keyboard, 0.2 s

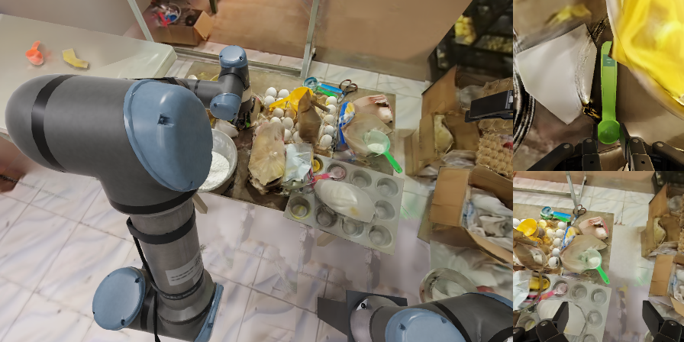R 406 345 266, 7 88 46, 99 0 -14, 87. L -71 731 571, 3 100 5, 49 -6 87, 29. Camera 756, -4 89 45, 100 4 0

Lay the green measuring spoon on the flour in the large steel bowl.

L> a2 r10 s5 x29
